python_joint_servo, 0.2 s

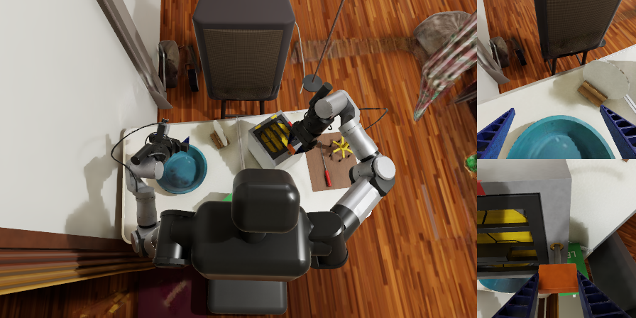R joints -66 -58 39 -83 -100 100 5, 367 -180 293, -20 29 -94, -83 -56 0, 44. L joints -2 28 23 -125 48 74 102, 433 314 262, 77 -23 -60, -26 -96 4, 103. Camera -45 28 1403, 31 1 -95, 2 -100 -1
right.servo_j([-1.150, -1.016, 0.672, -1.450, -1.742, 1.747, 0.089])
right.gripper.move(0.044)
left.servo_j([-0.037, 0.488, 0.401, -2.184, 0.836, 1.289, 1.772])
left.gripper.move(0.103)

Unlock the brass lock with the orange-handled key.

right.servo_j([-1.225, -0.953, 0.722, -1.344, -1.728, 1.821, -0.079])
right.gripper.move(0.000)
